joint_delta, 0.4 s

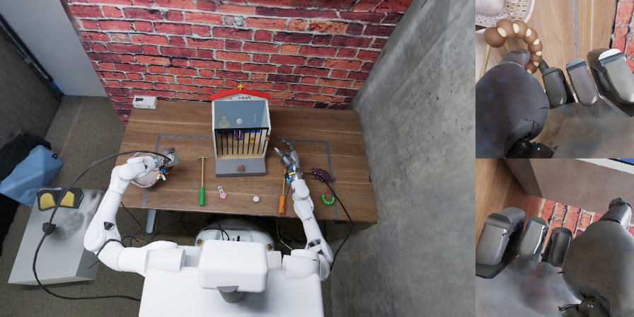R joints -48 -30 -21 -73 35 14 -5, 671 -205 141, 57 81 15, -75 44 48, 94, tips -33 -105 249, -34 -216 249, -3 -137 150, 18 -140 143, 34 -152 127. L joints 49 67 4 -101 76 -48 2, 537 371 136, 34 36 -87, 73 -69 0, 16, tips -42 153 234, -42 177 235, -19 146 142, 0 151 132, 19 159 122. Camera -95 -1 1457, 46 1 -89, 6 -100 2

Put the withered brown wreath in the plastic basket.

Ri500500500 L580524417579492538514492t500499500
